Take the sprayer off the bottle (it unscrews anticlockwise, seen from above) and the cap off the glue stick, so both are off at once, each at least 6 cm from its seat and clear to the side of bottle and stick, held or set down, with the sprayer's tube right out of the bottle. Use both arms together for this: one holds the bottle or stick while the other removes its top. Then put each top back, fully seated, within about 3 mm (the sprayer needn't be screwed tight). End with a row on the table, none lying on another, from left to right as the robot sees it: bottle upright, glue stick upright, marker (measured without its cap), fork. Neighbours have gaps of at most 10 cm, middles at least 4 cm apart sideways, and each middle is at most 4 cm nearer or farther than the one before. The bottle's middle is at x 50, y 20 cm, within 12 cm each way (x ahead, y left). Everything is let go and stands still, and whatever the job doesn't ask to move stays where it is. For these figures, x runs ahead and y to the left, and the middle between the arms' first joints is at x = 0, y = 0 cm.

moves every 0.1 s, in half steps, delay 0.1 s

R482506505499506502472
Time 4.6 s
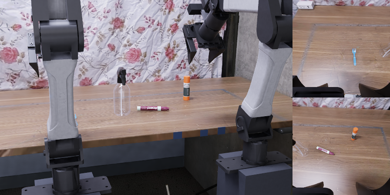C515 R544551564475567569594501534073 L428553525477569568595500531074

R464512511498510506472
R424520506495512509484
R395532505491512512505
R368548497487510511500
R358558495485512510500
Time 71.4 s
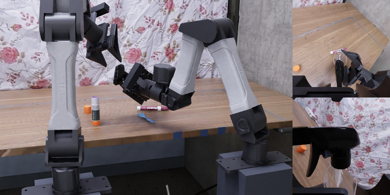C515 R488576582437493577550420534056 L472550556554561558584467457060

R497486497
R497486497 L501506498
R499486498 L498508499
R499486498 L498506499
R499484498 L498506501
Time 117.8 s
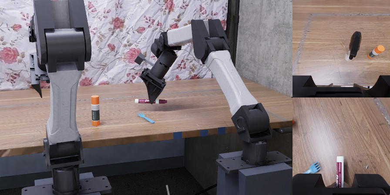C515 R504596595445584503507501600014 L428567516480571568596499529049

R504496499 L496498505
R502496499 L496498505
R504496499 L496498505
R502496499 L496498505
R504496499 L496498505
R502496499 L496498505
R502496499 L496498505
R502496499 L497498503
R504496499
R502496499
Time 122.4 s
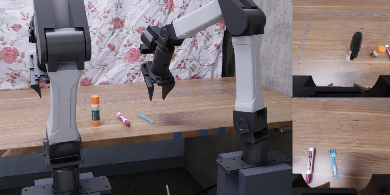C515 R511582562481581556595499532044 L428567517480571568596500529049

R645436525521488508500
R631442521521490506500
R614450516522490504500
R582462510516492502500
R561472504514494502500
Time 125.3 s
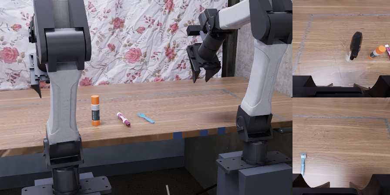C515 R546568569478571566595500531044 L428567517480571568596500529049

R501494498
R501496498
R501496498
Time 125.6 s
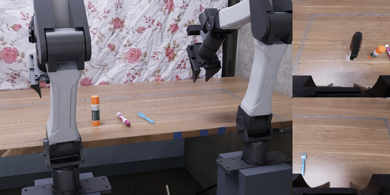C515 R546568569478571567595500531044 L428567517480571568596500529049

done
